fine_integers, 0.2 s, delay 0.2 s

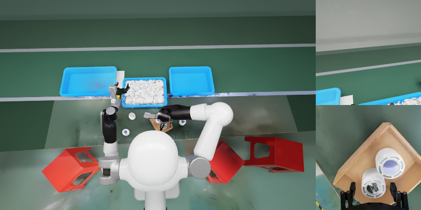R 296 -72 70, -1 1 -100, 94 -33 -1, 69. L 561 216 267, 95 -18 -27, -18 -98 0, 69. Camera 56 -20 1273, 32 -2 -95, -3 -100 1
29617,-7233,7032,-25506,-18132,-20,6940,56130,21626,26672,24072,-2269,18318,6940

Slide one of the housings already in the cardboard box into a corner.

29851,-7446,5212,-25572,-18280,-13,2901,56130,21626,26672,24073,-2269,18318,6940
